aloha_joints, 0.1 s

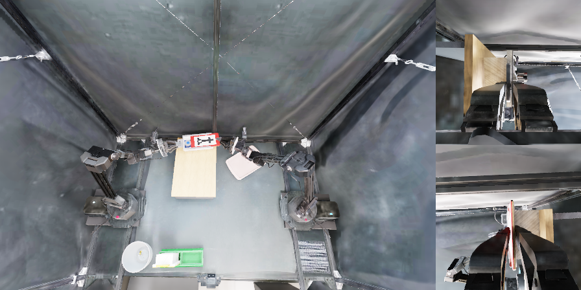R joints -45 27 27 -22 -56 104, 363 -19 142, 47 88 -2, -2 -1 -100, 3. L joints 77 17 50 -121 75 70, 327 197 142, 34 -94 -2, 2 -2 100, 5. Camera -164 1 1135, 44 -2 -90, 1 -100 3
[1.337, 0.294, 0.881, -2.116, 1.310, 1.230, 0.07, -0.790, 0.471, 0.471, -0.381, -0.982, 1.809, 0.04]

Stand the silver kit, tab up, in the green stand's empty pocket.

[1.339, 0.295, 0.879, -2.112, 1.312, 1.231, 0.00, -0.770, 0.474, 0.465, -0.388, -0.976, 1.804, 0.00]
